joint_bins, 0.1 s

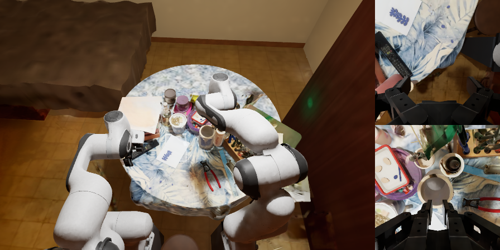R joints 8 4 4 -115 1 120 29, 557 -148 284, 1 2 -100, -89 -46 -2, 17. L joints 0 -40 1 -154 1 112 44, 324 273 297, -4 0 -100, -100 -1 4, 85. Camera -126 4 1250, 56 -1 -83, -2 -100 0

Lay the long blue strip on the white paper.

129 133 128 133 127 128 126 50 128 128 128 128 128 128 128 255
